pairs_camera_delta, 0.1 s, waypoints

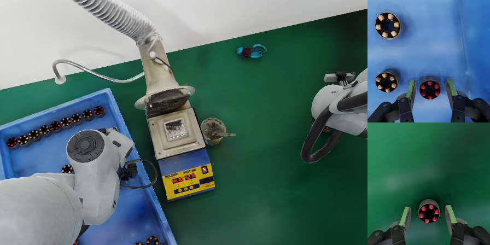R 453 9 1007, -2 36 93, 100 -7 4, 60. L -194 169 911, -4 37 93, 96 -23 13, 54. Camera 893, 0 -51 -86

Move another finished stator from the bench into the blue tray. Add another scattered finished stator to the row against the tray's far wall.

R: position x=+0 y=+1 z=+0 grip=+1 | L: position x=-2 y=+3 z=-3 rotation rx=+1.3 ry=-0.1 rz=+0.5 grip=+1
